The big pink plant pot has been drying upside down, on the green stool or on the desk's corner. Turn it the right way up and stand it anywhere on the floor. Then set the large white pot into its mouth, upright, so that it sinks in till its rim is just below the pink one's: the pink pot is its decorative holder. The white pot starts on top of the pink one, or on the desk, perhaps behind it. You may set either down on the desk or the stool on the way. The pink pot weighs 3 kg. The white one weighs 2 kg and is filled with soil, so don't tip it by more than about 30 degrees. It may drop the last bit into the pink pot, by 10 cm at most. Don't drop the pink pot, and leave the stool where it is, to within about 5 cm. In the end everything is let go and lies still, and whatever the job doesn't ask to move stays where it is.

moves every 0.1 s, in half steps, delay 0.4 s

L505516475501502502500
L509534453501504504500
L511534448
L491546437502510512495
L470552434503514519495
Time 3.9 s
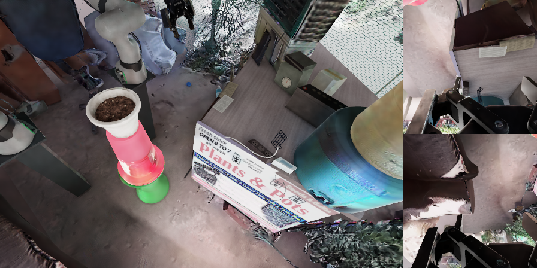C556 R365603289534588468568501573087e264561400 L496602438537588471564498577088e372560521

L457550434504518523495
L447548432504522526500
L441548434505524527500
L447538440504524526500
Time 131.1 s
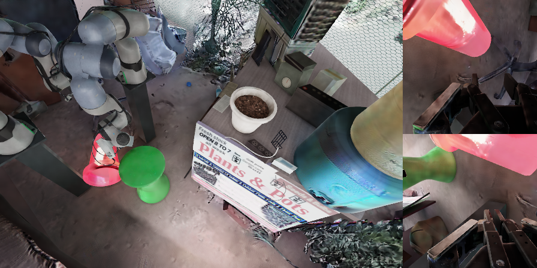C556 R338776474551579466447560560012e325621440 L381777417452576543443436551049e409612404

R486534397485522541500 L565414500499464511507
R482528408487520537500 L557424499498466510506
R479526408491522539510 L559424495498464510507
R475526406493524541510 L560424493498462513507
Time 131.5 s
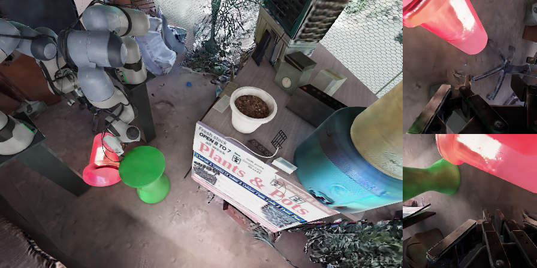C556 R341781462542580458444560557014e332623439 L391766417447576539438435543063e418601404

R474520417494522536509e566504467 L552430493498466513506
R474520414496524538508e573504459 L558428490498464513507
R474520414500526540507 L561424488498462513507
R475516427500524534508 L549432490496466511507
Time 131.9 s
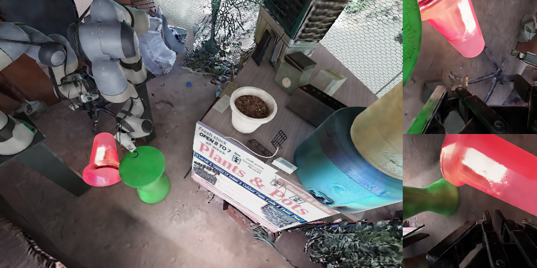C556 R342786449526582449439555557018e343625435 L401758416440574530433432531074e429594407

R479518420504528536509 L546434489496468511500e555448537
R481518416507532539509 L542436488498468510500
R480512436506528532509 L528448489497476508500
R487514429512532532511 L516458491498484507500
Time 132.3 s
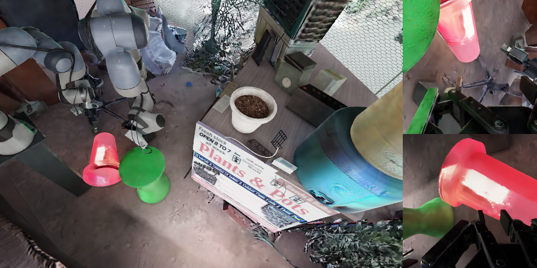C556 R341790437509583445435547560031e352626429 L411751416432571521432429518084e438589410

R490516427514536532510 L502468493497490505500
R486512444512530526509e559506437 L493474495497494503500
R496514437515532524512e560506428 L492476497
R504516436520534520511 L492476497
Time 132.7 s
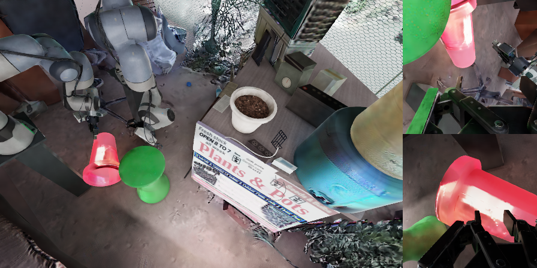C556 R341793425491584446436536568040e363629420 L419746415428568512433427509084e445585413

R504512444519530516511 L493478495
R511512436519532513513 L496484495
R515512432521532509512 L499490496
R521514429522532507511
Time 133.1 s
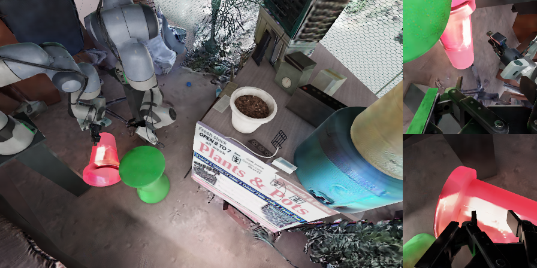C556 R343796416474585453441525577054e373631410 L419745415427567511433426508084e446584414

R525512424520530502511
R524510430518526500510e530504430 L501506502
R519508439516522497510 L501508502
R514504451513518497500 L501508502
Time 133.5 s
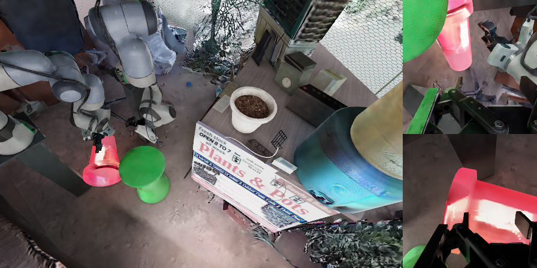C556 R348800405466587464451516585072e380633399 L418742414426567509433426507084e445582415

R504498471509514498500 L501508502
R500496479507512499505 L501508502
R499496483507510499505 L501508502
R499496483506510498505 L501508502
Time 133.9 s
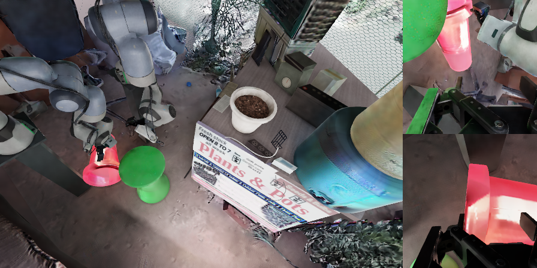C556 R354803394463589474460510591082e384634389 L418741414426567509433426508084e445581416

R497496481506510498500 L501506502
R496496480506510498500 L501506502
R497496481504510499500 L502504499
R496496483504510499500 L502504496
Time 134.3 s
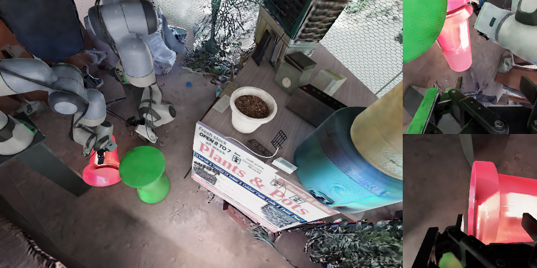C556 R356803389464590477463509593087e385635386 L418742414426567509433426508084e445581416

R497494484506510500500 L503502495
R494494490506510500500 L503502495
R492494494506508500500
R490494498506508500500
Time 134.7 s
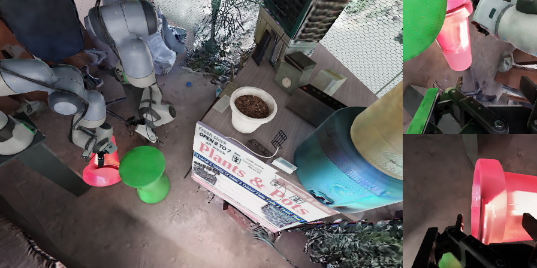C556 R357804386465591478465509593087e385635385 L418742415426567509433426508084e445582415

R489494499506506500500
R487492500506506500500
R489492499506506500500
R490492498504506502500
